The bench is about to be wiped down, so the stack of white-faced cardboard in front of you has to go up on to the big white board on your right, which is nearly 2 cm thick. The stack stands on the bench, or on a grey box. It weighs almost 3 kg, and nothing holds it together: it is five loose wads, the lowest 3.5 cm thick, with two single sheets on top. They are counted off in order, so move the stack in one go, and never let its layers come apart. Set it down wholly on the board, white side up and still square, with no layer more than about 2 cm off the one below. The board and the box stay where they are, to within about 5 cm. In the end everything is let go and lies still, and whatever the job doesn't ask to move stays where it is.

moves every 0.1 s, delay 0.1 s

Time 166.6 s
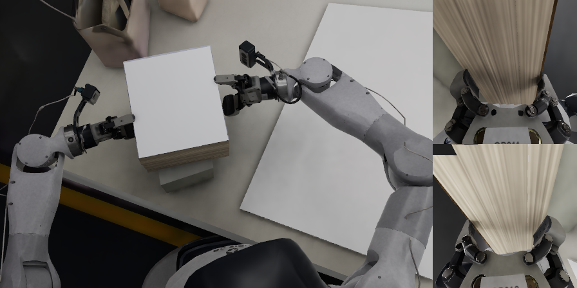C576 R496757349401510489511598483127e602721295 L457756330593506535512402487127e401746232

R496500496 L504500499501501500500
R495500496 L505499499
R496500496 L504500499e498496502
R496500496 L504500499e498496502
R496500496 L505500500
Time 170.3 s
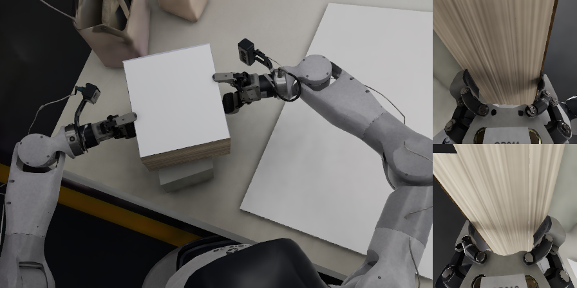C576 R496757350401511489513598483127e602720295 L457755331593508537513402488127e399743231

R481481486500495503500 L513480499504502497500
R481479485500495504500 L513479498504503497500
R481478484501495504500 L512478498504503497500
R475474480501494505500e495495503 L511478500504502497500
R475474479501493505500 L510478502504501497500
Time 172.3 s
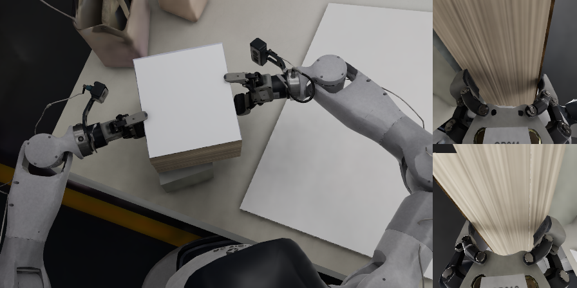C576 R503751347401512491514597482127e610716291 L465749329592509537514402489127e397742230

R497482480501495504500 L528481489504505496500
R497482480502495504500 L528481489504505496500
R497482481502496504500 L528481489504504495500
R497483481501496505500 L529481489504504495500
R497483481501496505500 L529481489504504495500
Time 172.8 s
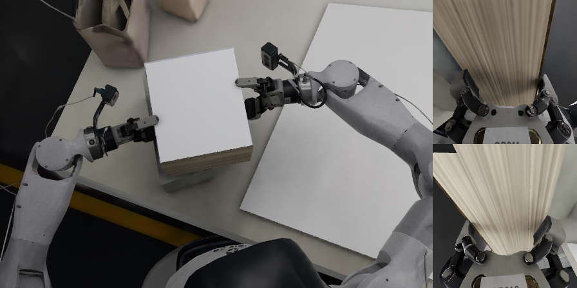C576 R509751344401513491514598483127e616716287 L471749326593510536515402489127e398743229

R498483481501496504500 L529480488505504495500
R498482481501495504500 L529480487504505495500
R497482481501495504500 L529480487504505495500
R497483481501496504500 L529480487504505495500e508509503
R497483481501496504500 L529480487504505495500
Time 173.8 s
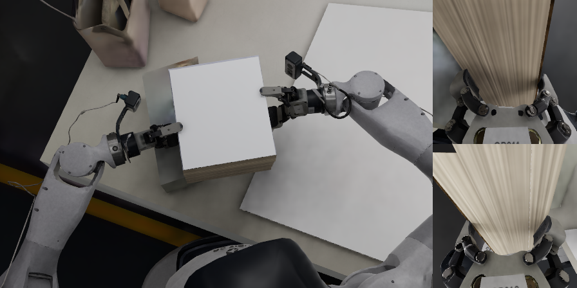C576 R523751339401512493513597482127e626715279 L484749322593510535514402488127e400747228

R498484482501495504500 L528479486504505495500
R498484482501495504500 L528479486504505495500
R498484482501496504500 L529479485504504495500
R498484482501496504500 L529479485504504495500
R498485482501495504500 L528479484504505494500
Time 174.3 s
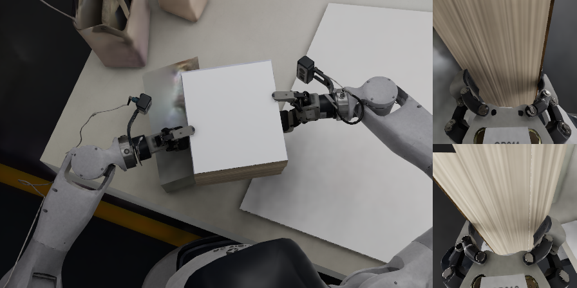C576 R530751336401512495513598482127e630715274 L491749320593510534515402488127e402748229

R498485483501495504500 L528479484504505494500
R498485483501495504500 L528479485504505495500
R498485483501496504500 L528479485504505495500
R498485483502496504500 L528479484504505495500e511510504
R498484483502496504500 L528478484504505494500e511510504
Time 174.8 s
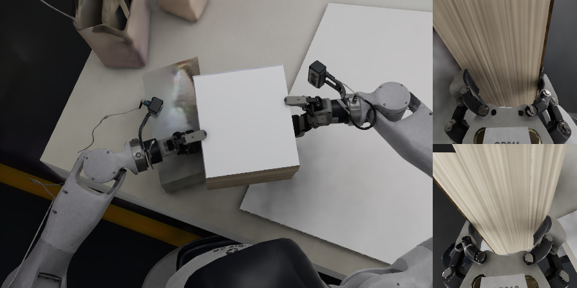C576 R537751334401512495513597482127e634716269 L498750318594510533515402488127e403750229

R498484483501495504500 L527477484504505494500
R498484484501495504500 L528477484504505494500
R498485484501496504500 L528478484504505495500
R499485484501496504500 L528478483504505495500
R499485484501495504500 L528477483504505494500
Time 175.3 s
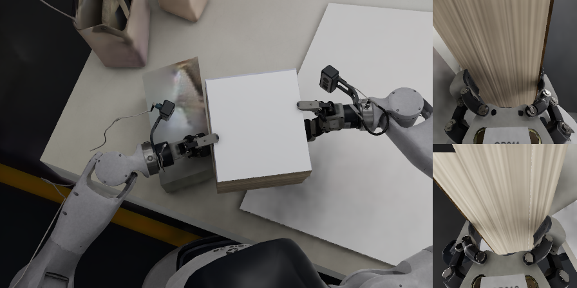C576 R544751331401512496513598482127e637716264 L505750316594510532514402488127e406753230

R498485485501495503500 L527477483504505494500
R498485485501496503500 L527477483504505494500
R499485485502496504500 L527477483504505494500
R499486485501496504500 L527477483503505494500
R499486485501496504500 L527477483503505495500
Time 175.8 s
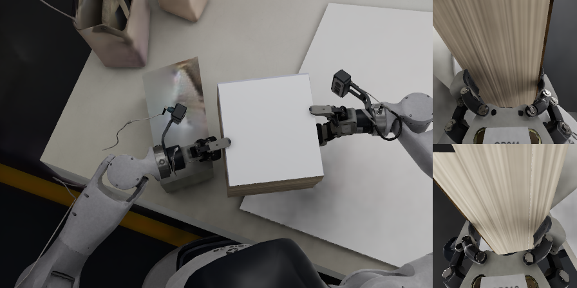C576 R551751328401512497513597482127e639716259 L511750314594509531514402488127e409754231

R499486485501496504500 L527477483504505495500
R499486486502496504500 L527476483504505494500
R499486486502496503500 L526476483504505494500
R499486486501496503500 L526476482504505494500
R499486486501496504500 L527476482504505494500e514509505
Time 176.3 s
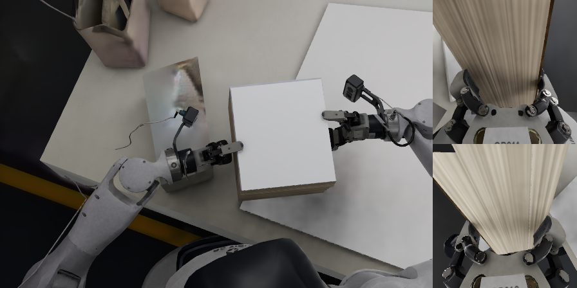C576 R558751325401512498513597482127e642717254 L518750311595510531514402488127e411756232

R499486486501496504500 L527476483504505494500e515509506
R499486486502495503500 L526475482504505494500
R500486487502495503500 L526475481504505494500
R501487488501496503500 L526475481504506494500
R502487490501497504500 L526475481504506494500
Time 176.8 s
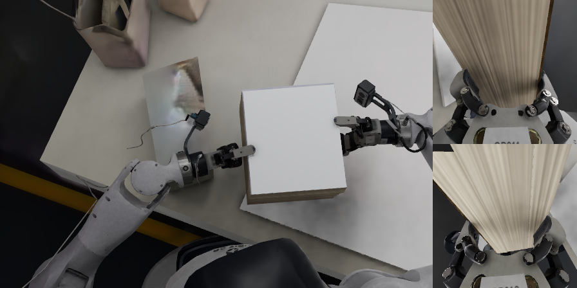C576 R564751322401512498513598482127e643717249 L524750309595510530514402488127e415759233

R501488490501498503500 L526475481504505494500
R501488490501498503500 L526476481503505494500
R501488490502498503500 L526476481503505494500
R501488490502498503500 L525476482504505494500
R501488490502499503500 L526476481504505493500
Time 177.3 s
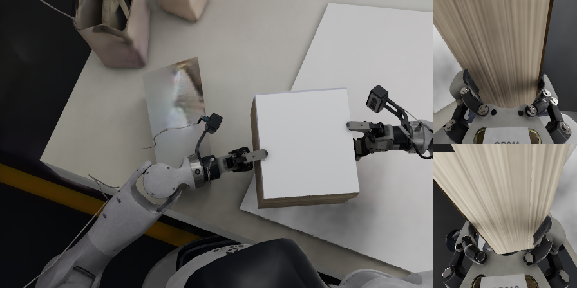C576 R571751320401513501512597481127e644718243 L531750307595510529514402488127e418760235

R501488490501499503500 L526476481504505493500
R500489490501498503500 L525476482503505494500
R498492490502497503500 L524480483503505494500
R498494491502498503500 L524482483504505494500
R498497491501498503500 L523484482503505493500
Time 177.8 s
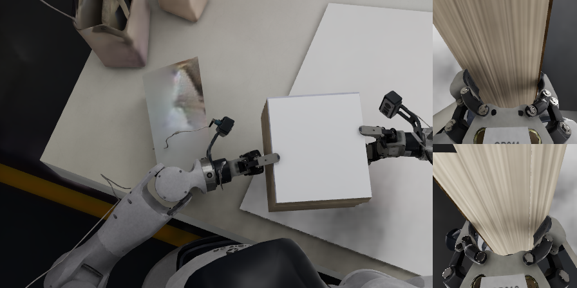C576 R578752318401513505512597481127e645719238 L538751305595510528514402487127e422762236

R499497491501498503500 L523484482503504493500e515508499
R499498492501498503500 L523484482503504493500e516508498
R499498492501499503500 L523484482503505493500
R498498492501499503500 L522484482503505493500
R496500494501498503500 L521486484503504493500
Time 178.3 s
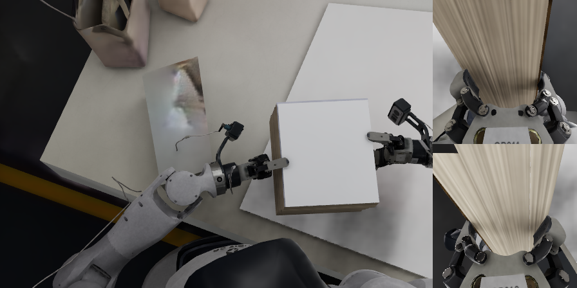C576 R584756315401514509512597481127e645720235 L543755303596510528514402487127e426764235

R494502496501498503500 L519488485503503493500
R492504496500498503500 L518489486503503493500
R491504497500498503500 L518489487503503493500
R491504497501498503500 L518489487503503492500
R490503497501498503500 L518488487503503492500
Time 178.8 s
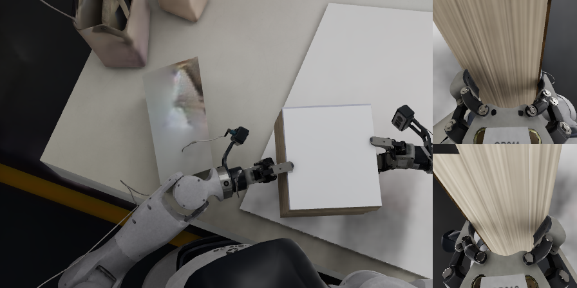C576 R587763315402515512512597481127e645720234 L547761303595510529514402487127e429766234

R490502497501498503500 L518486486503503493500
R488502498501498504500 L517485487503503493500
R487503499501497504500 L516486488503504492500
R487504499500496504500 L516488488503504492500
R487504499500496504500 L516488488503503492500
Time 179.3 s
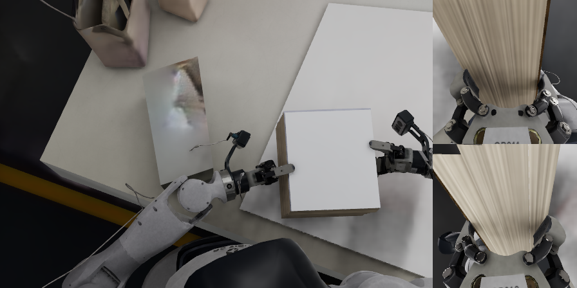C576 R589770315402515515512597480127e645720236 L548768303595509531514402487127e431767232

R486504499501496504500 L517487488503503492500
R486504499501496504500 L517487488503503492500
R486502499501496504500 L517485488503503492500e513505496
R487503500501496504500 L518485488503503492500e514505497
R487503501501496504500 L518484489503504492500
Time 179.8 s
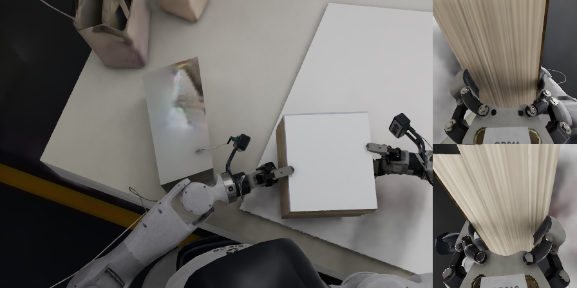C576 R590777315402515515512597480127e644720241 L549775303594509533514402488127e433768230

R487502501500496504500 L518484489503504492500
R488502500500496504500 L519483488504504493500
R488501500501497504500 L519482489504504493500
R487500501501497503500 L519482489503504492500
R487499501501497503500 L519480490503504492500
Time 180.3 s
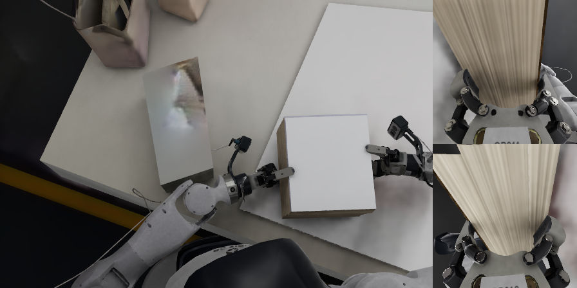C576 R591783315402515515512597480127e643720247 L550781304594509533513402488127e435769230

R487499502501496504500 L518479490504504492500
R487498502501496504500 L518477489504504492500
R486497501501497504500 L518477490503503493500
R486495501501497504500 L518475490503503493500
R488494502501497504500 L520474490504504492500
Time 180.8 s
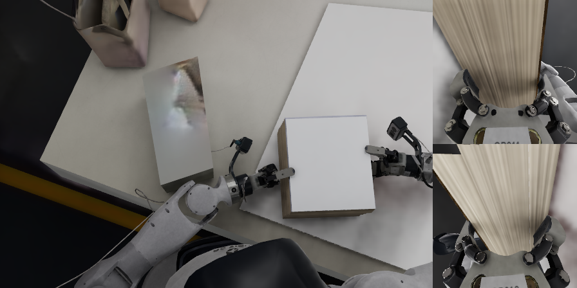C576 R592787316402515515512597480127e642721250 L551785304594508533513402488127e437770230

R488494502501497504500 L521474490504504492500
R489494502501497504500 L521474490503504493500
R488493503501498504500 L520473491504505493500
R488492504501498504500 L520473492504505493500
R488492503501498504500 L520473491504504493500
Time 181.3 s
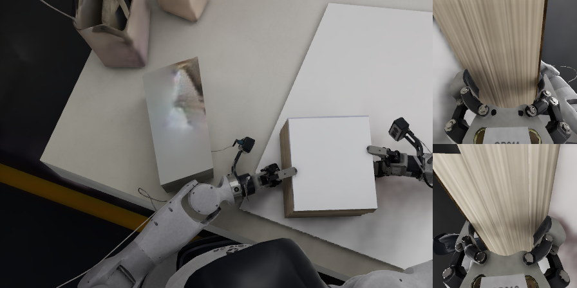C576 R594788316403516516512597480127e642721252 L553786305594508533513402488127e438770231

R489493503501498504500 L520474490503504493500
R488493503500497504500 L519474489503504493500
R488495502500497503500 L518475489503505493500
R488496502500498503500e499504502 L518476489503505493500
R489496502500499503500 L518477489503504493500e511502501
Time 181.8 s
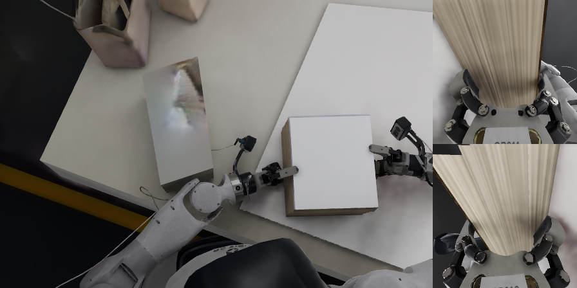C576 R595788317403515517511597480127e641722252 L554787306594508533513402488127e439770232

R490498501500499503500 L518476489503504493500
R489498501 L517476488503504493500
R488498501500498502500 L517476488503504494500
R487498500500498502500 L516476487502504494500
R486498500500498502500 L515476487502504494500
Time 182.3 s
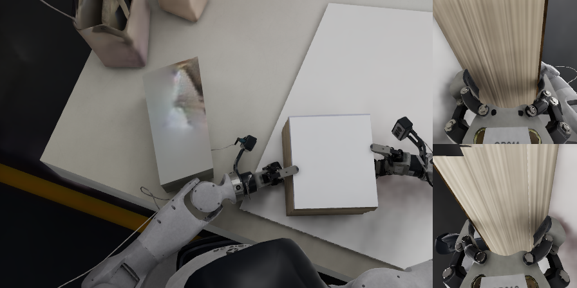C576 R596788317403514518510597480127e641722252 L554787306594507533512402487127e440770232

R486497500500497502500 L515476487502504494500
R486497500500497502500 L515476487503504494500
R486498500500497502500 L515476487503504494500
R486498500500497502500 L515476487503504494500
R486497500500497502500 L515476488502504494500
R486497500500497502500 L515476488502504494500
R486497500500498502500 L515476487502504494500
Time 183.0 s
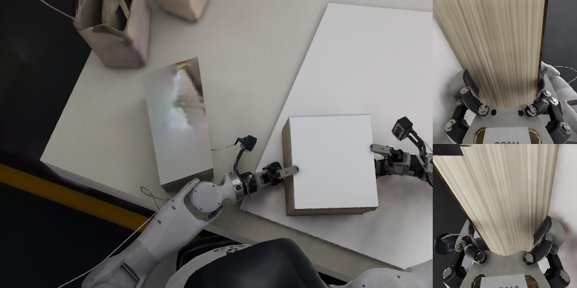C576 R596788317403514518511597480127e642722252 L554787306594507533512402487127e440770232

R486497500500498503500 L515476487502504494500
R486497500500497503500 L515476487503504494500
R486497500500497503500 L515476487503505494500
R486497500500497502500 L515476487503505494500
R486497500500497502500 L515477487502504494500
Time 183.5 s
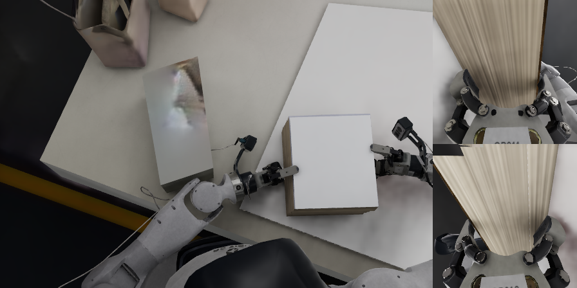C576 R596788317403514519510597480127e642722252 L554787306594507533512402487127e440770232

R486497500500497502500 L515477487502504494500
R486497500500497503500 L515477488502504494500
R486497500500497503500 L515477488503504494500
R490497499500499502500 L508486491502502495500
R494497498500501501500 L502496495501499496500
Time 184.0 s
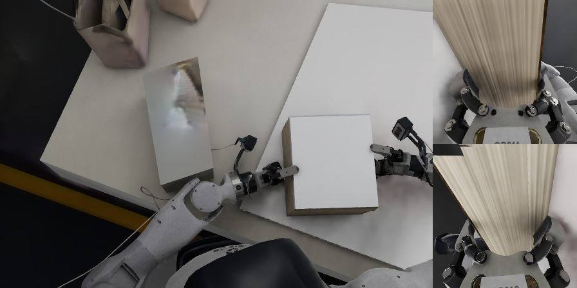C576 R596788317403514519510597480127e642722251 L554787306594507533512402487127e440770232

R500498498499503500500 L496498497501497497500
R506498499499505500500 L492499499500496499500
R515496501500507499500 L489498497
R522495502500509498500 L486498495500497501500
R524491502500509498500 L487492492
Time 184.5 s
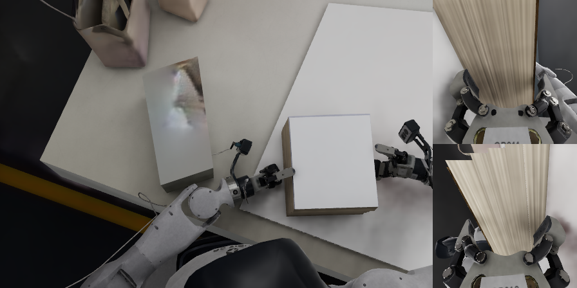C576 R600787318405515528510597479127e643721246 L551786305593505537510401487127e438771228

R524488502500508498500 L489489489501498500500
R521486502501507499500 L492487490
R516485502501506499500 L495488491
R510488501500504499500 L497489494
R506489501 L498491496e499501493
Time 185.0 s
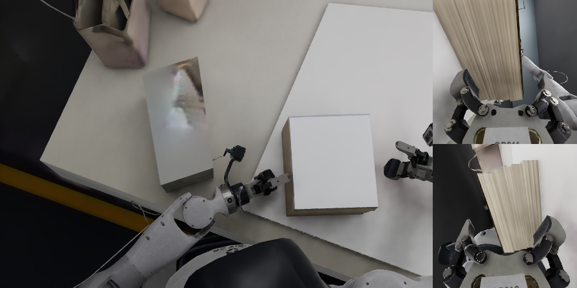C576 R611781319410518539510597478127e645719237 L548780300592504539510401487127e433770223

R502494501 L498495498e501501495
R500498500
R499500500
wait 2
L498493498
L497484496
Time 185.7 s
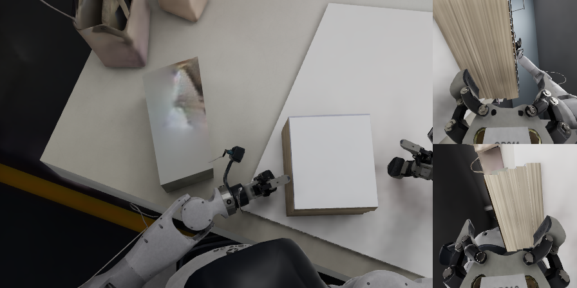C576 R612779319410518541509597478127e645718235 L547778299592504539510401487127e433770221

L494471493
L492463490
L493466491
L495474493
L497487497
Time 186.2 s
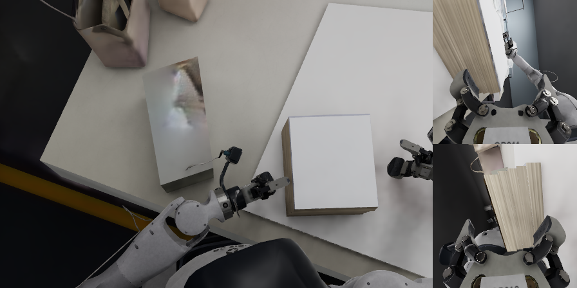C576 R612779319410518540509597478127e645718235 L545764295592505540511401487127e429769219

L499495499
hold
hold
hold
hold
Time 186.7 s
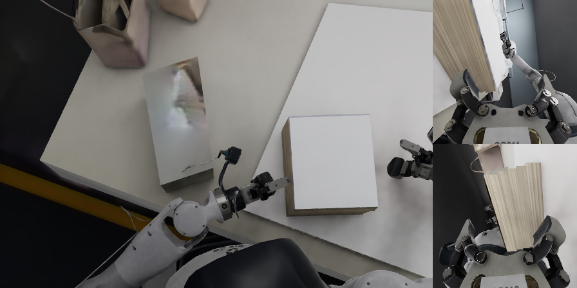C576 R612779319410518540509597478127e645718235 L544762295592504539510401486127e428769219

hold
hold
hold
hold
hold
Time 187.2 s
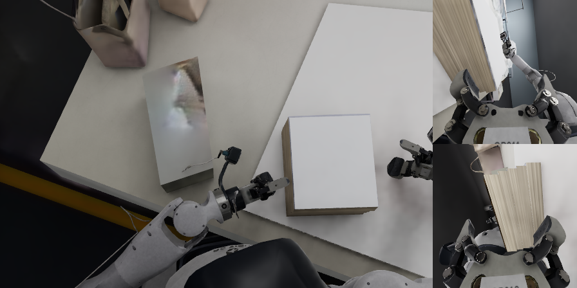C576 R612779319410518540509597478127e645718235 L544762295592504539510401487127e428769219

hold
hold
hold
hold
hold
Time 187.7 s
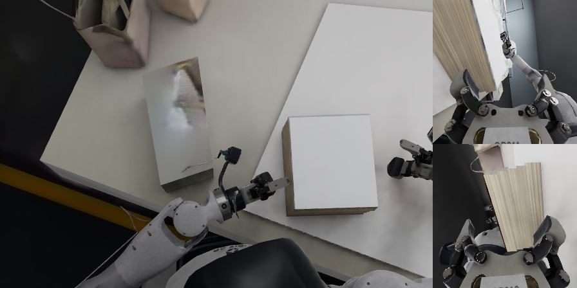C576 R612779319410518540509597478127e645718235 L544762295592504539510401487127e428769219

done
